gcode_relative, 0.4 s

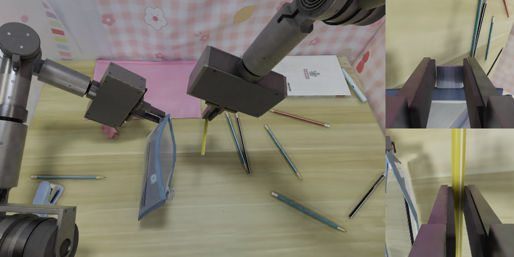R 485 26 163, 9 33 -94, -15 -93 -34, 6. L 533 148 85, -7 -81 -58, 15 -58 80, 17. Camera 212 81 586, 49 -4 -87, -4 -100 2

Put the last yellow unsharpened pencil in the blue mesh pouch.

T1 G91 G1 X-3.4 Y23.9 Z5.0 A2.3 B-0.9 C0.7 S0.0
T2 G91 G1 X0.0 Y0.0 Z0.0 A0.0 B0.0 C0.0 S0.0
